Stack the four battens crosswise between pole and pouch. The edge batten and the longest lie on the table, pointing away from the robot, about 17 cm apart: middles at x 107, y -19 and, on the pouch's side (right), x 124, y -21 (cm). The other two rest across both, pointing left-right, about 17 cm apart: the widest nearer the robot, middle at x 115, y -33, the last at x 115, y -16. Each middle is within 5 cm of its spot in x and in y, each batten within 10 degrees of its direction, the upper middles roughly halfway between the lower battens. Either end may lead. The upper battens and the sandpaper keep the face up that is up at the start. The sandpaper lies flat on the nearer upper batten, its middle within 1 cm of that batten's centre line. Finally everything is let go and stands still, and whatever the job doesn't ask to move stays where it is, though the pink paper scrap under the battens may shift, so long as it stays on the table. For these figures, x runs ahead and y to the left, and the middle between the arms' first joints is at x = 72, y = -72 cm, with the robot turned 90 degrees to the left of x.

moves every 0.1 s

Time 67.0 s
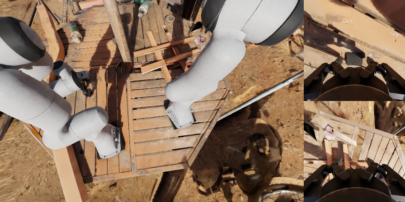C569 R609651430500600500535500406085e562547328 L377713354500600499553499415085e406554306

R498498495
R498500497
R497502499
R498503500
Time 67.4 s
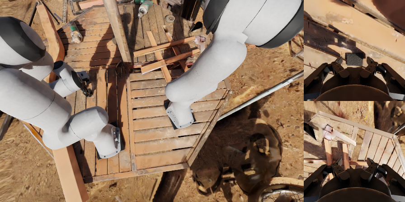C569 R609650429499600500534500406085e563547326 L377713354500600499553499415085e405554306

R499502500
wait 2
R501500502
R501500502
R501500502
R501500502
R501500502
R501500502
